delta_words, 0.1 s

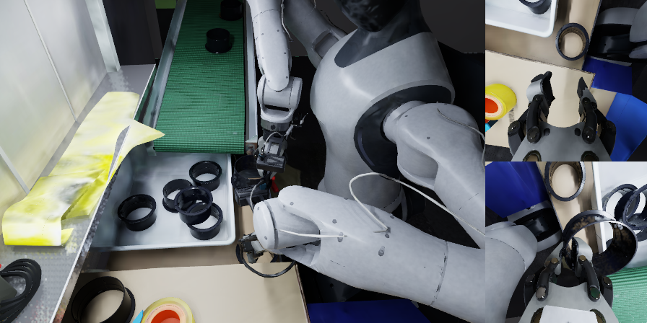R 73 589 630, -8 97 -24, -97 -2 25, 12. L 46 590 393, -12 90 41, 96 0 27, 43. Camera 818, 0 65 76, 100 0 0

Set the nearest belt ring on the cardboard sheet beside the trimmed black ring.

R right 13 down 26 near 6 ccw 2 tipright 1 close 12 L right 0 open 1
